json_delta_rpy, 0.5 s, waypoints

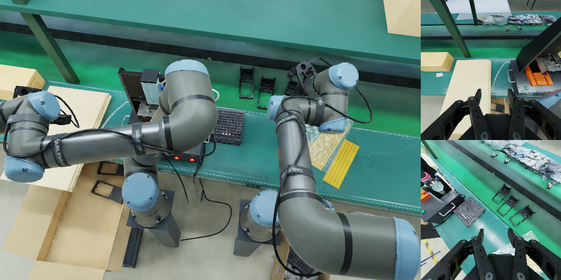R 412 -258 1007, 38 32 -87, 66 -75 1, 61. L 195 521 1061, 59 -2 -81, -4 -100 0, 66. Camera -271 -56 1899, 47 6 -88, 13 -99 0

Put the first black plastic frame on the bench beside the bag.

{"right": {"position": {"x": 50.6, "y": 31.6, "z": -128.8}, "rotation": {"roll": 0.4, "pitch": 0.1, "yaw": 30.9}, "grip": 0.47}, "left": {"position": {"x": -134.4, "y": 59.6, "z": -87.1}, "rotation": {"roll": -0.3, "pitch": -5.1, "yaw": -1.4}, "grip": 0.56}}
